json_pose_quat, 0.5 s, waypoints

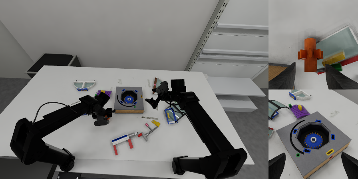R 351 -139 203, 47 70 -54, 83 -55 0, 87. L 277 144 49, 21 -15 -97, -5 99 -16, 43. Camera -59 -33 739, 64 -1 -77, 2 -100 3
{"right": {"position": [0.351, -0.139, 0.203], "rotation": [0.227, -0.773, -0.414, -0.423], "gripper": 0.087}, "left": {"position": [0.277, 0.144, 0.049], "rotation": [0.101, -0.032, 0.991, -0.079], "gripper": 0.043}}

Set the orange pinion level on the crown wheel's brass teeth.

{"right": {"position": [0.350, -0.139, 0.203], "rotation": [0.229, -0.774, -0.413, -0.422], "gripper": 0.088}, "left": {"position": [0.278, 0.143, 0.045], "rotation": [0.102, -0.031, 0.991, -0.080], "gripper": 0.000}}
